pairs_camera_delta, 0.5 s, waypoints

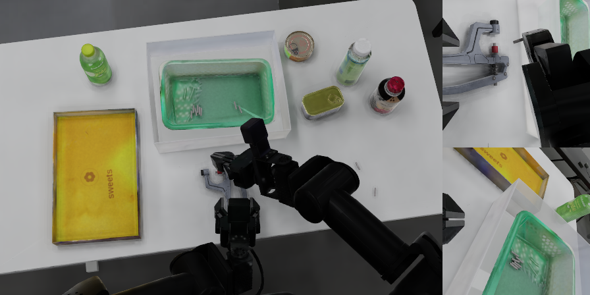R -8 29 1330, -71 -18 68, 66 -51 55, 3. L 37 134 1349, 0 -57 82, 100 0 0, 63. Camera 1368, 0 -27 -96

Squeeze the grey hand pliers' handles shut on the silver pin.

R: position x=+30 y=-55 z=-47 rotation rx=+2.8 ry=+6.6 rz=+4.7 grip=-3 | L: position x=+0 y=+7 z=-10 rotation rx=-0.1 ry=-0.3 rz=+0.0 grip=+1
